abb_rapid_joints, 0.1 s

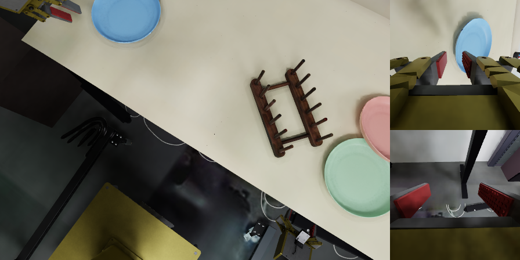R joints -101 89 -105 101 -21 -46 -158, 570 -436 -275, 75 -4 -66, -1 -100 4, 83. L joints -144 -77 97 -93 -36 114 -75, 623 433 84, 43 -30 -85, 69 -49 52, 30. Torso joints 27. Camera 444 -80 717, 17 12 -98, 57 -82 0
T_ROB_R: MoveAbsJ [-100.5,89.3,-105.1,101.5,-20.6,-45.5,-158.2], vmax, fine, tool0;
T_ROB_R: g_MoveTo 83.0;
T_ROB_L: MoveAbsJ [-143.6,-76.6,96.6,-92.6,-35.9,113.9,-75.1], vmax, fine, tool0;
T_ROB_L: g_MoveTo 29.8;
Set_torso [27.1];

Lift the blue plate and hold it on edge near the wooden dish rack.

T_ROB_R: MoveAbsJ [-100.6,89.6,-105.3,101.7,-20.8,-45.7,-158.1], vmax, fine, tool0;
T_ROB_L: MoveAbsJ [-143.0,-76.6,96.9,-91.8,-35.4,112.7,-74.5], vmax, fine, tool0;
T_ROB_L: g_MoveTo 29.0;
